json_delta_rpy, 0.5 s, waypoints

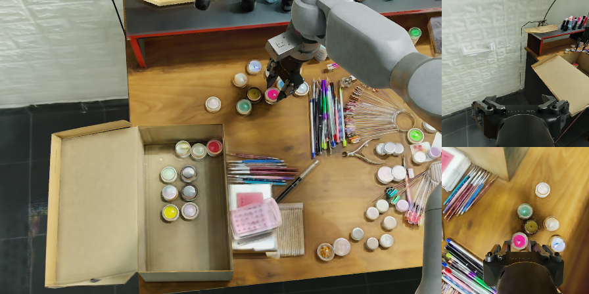R 596 -159 29, -9 22 -97, 93 37 0, 36. L 296 595 266, 72 -37 -59, -46 -89 -1, 102. Camera 94 63 1201, 32 -6 -95, -18 -98 0

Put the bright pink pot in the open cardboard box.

{"right": {"position": {"x": -43.9, "y": 45.9, "z": 96.3}, "rotation": {"roll": -0.1, "pitch": 0.0, "yaw": 2.9}, "grip": 0.29}}
